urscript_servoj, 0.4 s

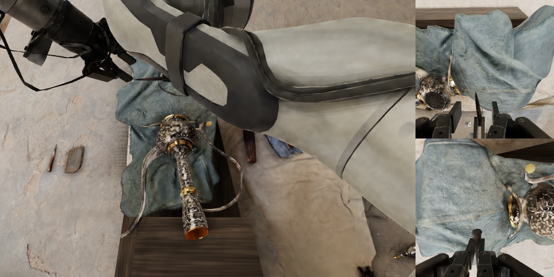R joints 18 11 15 -95 11 113 117, 535 -93 381, 0 24 -97, -100 -2 0, 10. L joints -13 17 -24 -90 -23 122 -114, 537 -6 405, -2 -52 -86, 100 -2 -1, 45. Camera 165 -211 872, 39 4 -92, 1 -100 -4
servoj([0.3149, 0.1838, 0.2571, -1.6642, 0.1904, 1.9755, 2.0492]) # right
rq_move(227) # right
servoj([-0.2344, 0.2914, -0.4147, -1.5709, -0.4067, 2.1216, -1.9973]) # left
rq_move(125) # left

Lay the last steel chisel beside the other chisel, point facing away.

servoj([0.3620, 0.2619, 0.2574, -1.5491, 0.1235, 1.9304, 2.1412]) # right
rq_move(254) # right
servoj([-0.2824, 0.3505, -0.4045, -1.5546, -0.3515, 2.1774, -2.0545]) # left
